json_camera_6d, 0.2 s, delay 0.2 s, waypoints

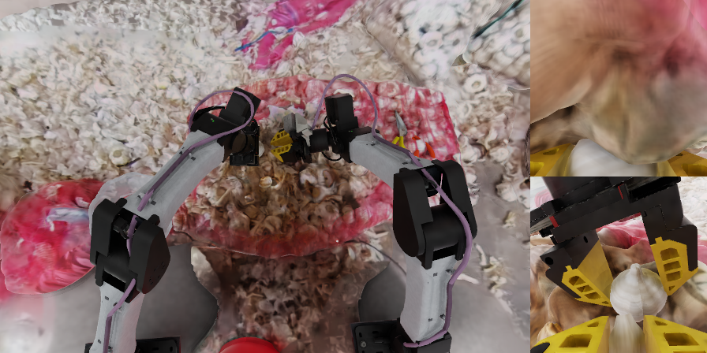R 26 -75 735, -96 13 24, -2 -92 39, 20. L -31 -74 761, 26 3 97, 2 -100 3, 44. Camera 789, 0 -34 -94
{"right": {"position": [0.026, -0.075, 0.735], "rotation": [-0.270, -0.367, -0.890, -0.024, -0.922, 0.387], "gripper": 0.020}, "left": {"position": [-0.031, -0.074, 0.761], "rotation": [-0.966, -0.010, 0.257, 0.018, -0.999, 0.029], "gripper": 0.044}}

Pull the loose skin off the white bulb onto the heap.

{"right": {"position": [0.034, -0.086, 0.725], "rotation": [-0.269, -0.345, -0.899, 0.001, -0.934, 0.358], "gripper": 0.000}, "left": {"position": [-0.033, -0.072, 0.763], "rotation": [-0.965, -0.019, 0.261, 0.029, -0.999, 0.033], "gripper": 0.000}}
